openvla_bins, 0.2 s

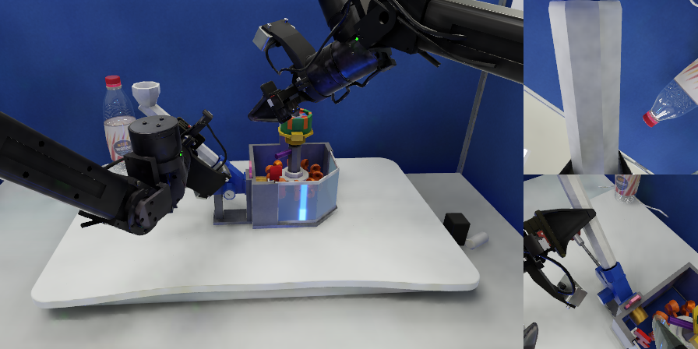R 10 -102 623, -69 30 66, 54 -40 74, 72. L -146 -73 715, -8 -48 87, -71 64 29, 24. Camera 465, 0 -88 -48

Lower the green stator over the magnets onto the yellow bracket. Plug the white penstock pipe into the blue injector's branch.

128 128 128 128 128 128 214 128 129 128 128 128 128 0
